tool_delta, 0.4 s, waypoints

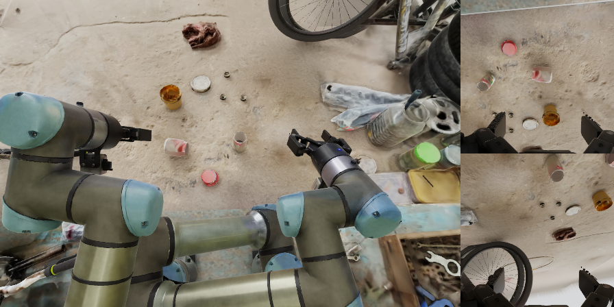R 227 586 304, -10 56 82, -99 -15 -2, 87. L -251 566 280, 5 92 39, -100 2 7, 87. Camera 1132, 2 93 38, 100 -2 0

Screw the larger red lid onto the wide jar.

R587454534468504552500 L506505500524523528500
